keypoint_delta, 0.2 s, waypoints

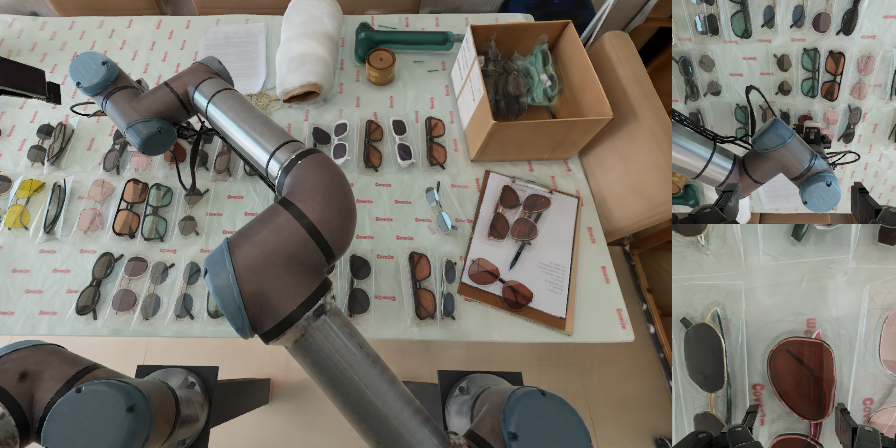R -422 733 558, 2 96 27, -100 0 7, 62. L -378 309 302, 4 86 51, -100 2 5, 88. Camera 754, -1 92 40, 100 2 0

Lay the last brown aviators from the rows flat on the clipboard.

R501508503495500501504500500
